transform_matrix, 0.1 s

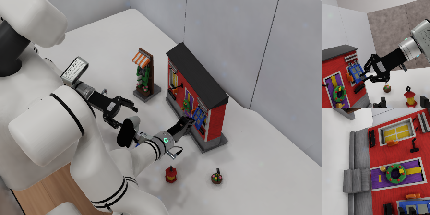R 407 -93 131, 91 25 -33, 36 -10 93, 12. L 274 38 127, 39 -91 -15, -91 -36 -22, 62. Camera -104 -627 989, 41 54 -73, 80 -60 0
right matrix: -0.197 0.363 0.911 0.407 0.963 -0.104 0.250 -0.093 0.186 0.926 -0.329 0.131; gripper: 0.012
left matrix: -0.152 -0.907 0.394 0.274 -0.220 -0.357 -0.908 0.038 0.964 -0.224 -0.146 0.127; gripper: 0.062

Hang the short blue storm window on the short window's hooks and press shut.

right matrix: -0.229 0.340 0.912 0.407 0.959 -0.084 0.271 -0.093 0.168 0.937 -0.307 0.129; gripper: 0.009
left matrix: -0.151 -0.906 0.395 0.274 -0.221 -0.358 -0.907 0.038 0.964 -0.224 -0.146 0.128
